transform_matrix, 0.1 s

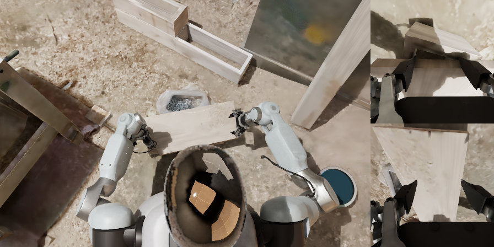R 464 -209 230, 18 32 -93, -98 -5 -21, 71. L 445 190 126, 9 -21 -97, 92 40 0, 71. Camera 4 38 1552, 34 -2 -94, -4 -100 1
right matrix: 0.113 -0.976 0.184 0.464 -0.946 -0.049 0.320 -0.209 -0.304 -0.210 -0.929 0.230; gripper: 0.071
left matrix: -0.388 0.917 0.094 0.445 0.893 0.399 -0.207 0.190 -0.227 0.003 -0.974 0.126; gripper: 0.071

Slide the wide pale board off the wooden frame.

right matrix: 0.114 -0.976 0.184 0.464 -0.946 -0.050 0.319 -0.209 -0.303 -0.210 -0.930 0.230; gripper: 0.070
left matrix: -0.382 0.919 0.094 0.449 0.894 0.393 -0.215 0.166 -0.234 0.002 -0.972 0.128; gripper: 0.070
